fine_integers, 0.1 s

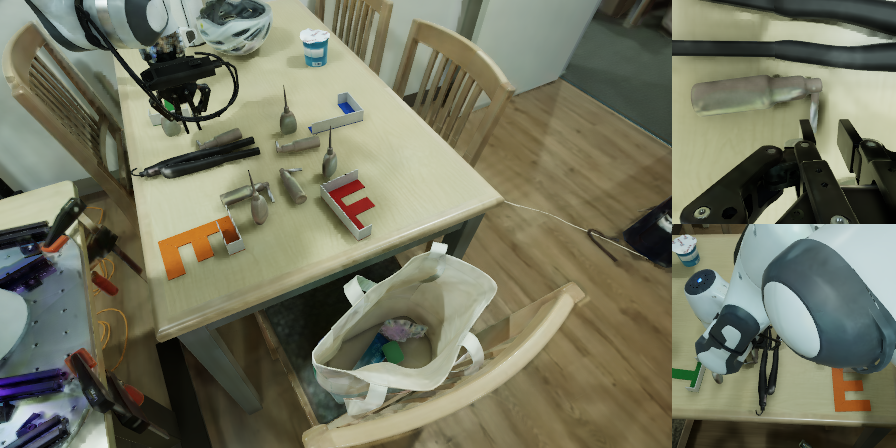R 411 373 63, 0 -6 -100, -100 0 0, 24. Camera 353 -426 584, 31 54 -78, 87 -50 0
41052,37288,6280,21895,-21904,618,2358

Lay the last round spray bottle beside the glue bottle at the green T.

41205,37425,2634,21867,-21915,622,2395
